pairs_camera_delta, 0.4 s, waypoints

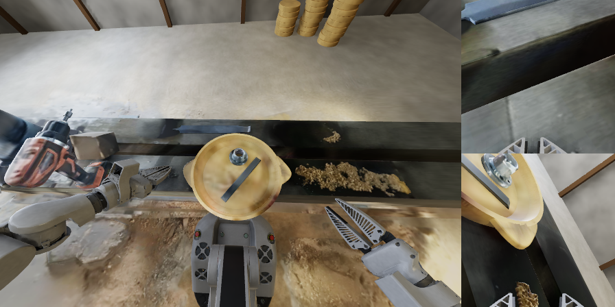R 316 161 420, -35 -61 71, 40 -78 -47, 32. L -266 66 586, 34 -24 91, 89 41 -22, 7. Base. Camera 563, -2 -46 -89

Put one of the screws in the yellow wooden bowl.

R: position x=+0 y=+0 z=+0 rotation rx=+0.1 ry=+0.0 rz=-0.1 grip=+1 | L: position x=+0 y=-2 z=-1 rotation rx=+0.1 ry=+0.0 rz=+0.0 grip=-6 | base forward=+0 left=+0 turn_left=+0.0
